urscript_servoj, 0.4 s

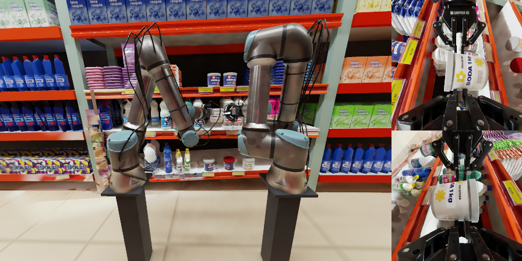R joints 67 -81 153 -230 -31 76, 465 -154 139, 77 60 -20, 21 5 98, 16. L joints 13 -70 139 -234 -39 -109, 439 -37 140, 90 -41 -17, -20 -4 -98, 15. Camera -559 14 277, 97 4 -25, 4 -100 -2
servoj([1.1642, -1.4075, 2.6747, -4.0164, -0.5345, 1.3233]) # right
rq_move(210) # right
servoj([0.2287, -1.2164, 2.4225, -4.0772, -0.6770, -1.9030]) # left
rq_move(212) # left

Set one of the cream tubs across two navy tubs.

servoj([1.0824, -1.8749, 2.5451, -3.3608, -0.4419, 1.2337]) # right
rq_move(211) # right
servoj([0.1628, -1.4946, 2.2780, -3.6243, -0.5499, -1.9466]) # left
rq_move(210) # left
